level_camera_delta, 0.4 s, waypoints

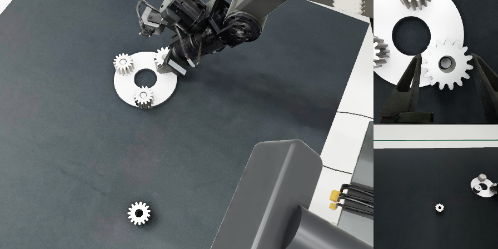R -44 616 385, -53 82 21, 37 0 93, 50. Camera 659, 0 93 36, 100 0 0

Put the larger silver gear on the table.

R495470504502500505458
